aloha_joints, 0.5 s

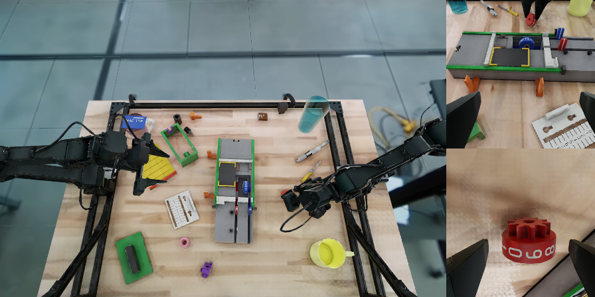R joints 24 67 22 -22 21 -98, -27 -227 36, 18 50 -85, -48 80 37, 64. L joints 4 39 32 -26 4 3, 11 196 195, 1 -85 -53, -100 -1 0, 80. Camera -262 10 937, 42 0 -91, 0 -100 -1
[0.077, 0.689, 0.555, -0.453, 0.077, 0.047, 0.99, 0.419, 1.163, 0.389, -0.391, 0.363, -1.709, 0.80]

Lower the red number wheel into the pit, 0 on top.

[0.077, 0.689, 0.555, -0.453, 0.077, 0.047, 1.00, 0.407, 1.196, 0.377, -0.339, 0.360, -1.720, 0.30]
